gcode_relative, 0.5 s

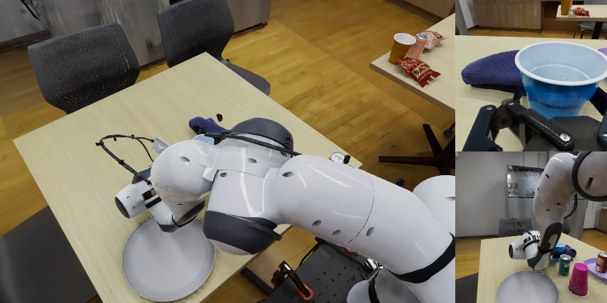R 647 -14 68, 16 -95 -25, -99 -17 0, 88. Camera 79 390 907, 48 -42 -77, -66 -75 0

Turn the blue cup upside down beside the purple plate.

G91 G1 X0.3 Y0.7 Z0.2 A0.0 B0.0 C0.0 S88.0
